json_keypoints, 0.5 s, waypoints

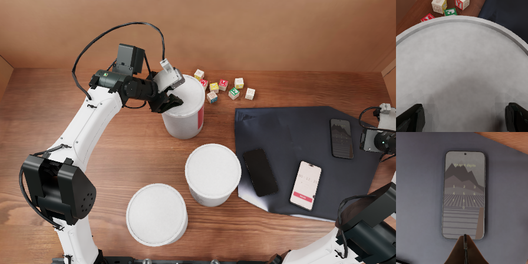R 385 -543 145, 48 -4 -88, -11 -99 -1, 0. L 487 40 206, 30 -65 -70, -90 -44 1, 56. Camera 75 -44 856, 41 2 -91, 3 -100 -1
{"right": {"points": [327.6, -538.1, 250.4, 386.5, -533.2, 145.5, 384.3, -553.1, 145.3]}, "left": {"points": [450.1, 117.7, 289.5, 452.6, 23.5, 206.1, 520.7, 56.7, 205.1]}}

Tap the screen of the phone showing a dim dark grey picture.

{"right": {"points": [327.6, -538.0, 250.4, 386.6, -533.1, 145.6, 384.5, -553.0, 145.4]}, "left": {"points": [441.3, 116.1, 277.4, 444.1, 24.6, 191.1, 511.3, 58.1, 190.5]}}
